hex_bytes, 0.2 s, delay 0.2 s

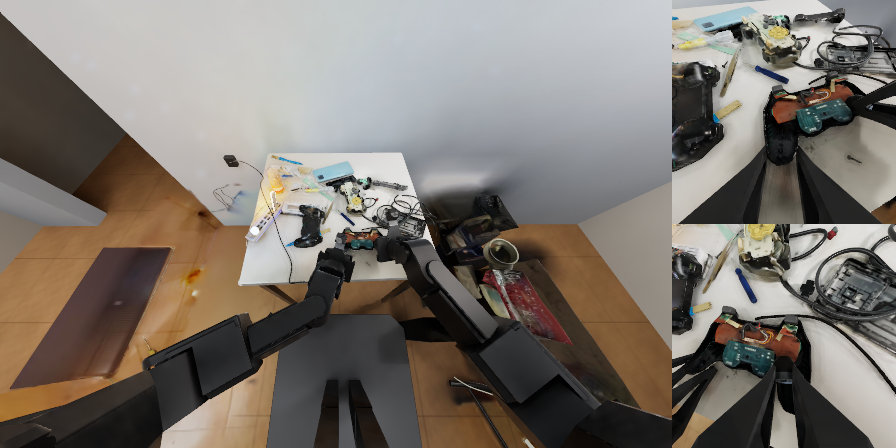R 132 550 242, -28 83 48, 96 19 22, 17. L 14 558 219, 25 64 73, 95 0 -32, 32. Base. Camera 582, -1 87 50, 100 1 0

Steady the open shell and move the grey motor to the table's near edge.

81B7F67468097C880AE0B800800800800800800BA9800800800
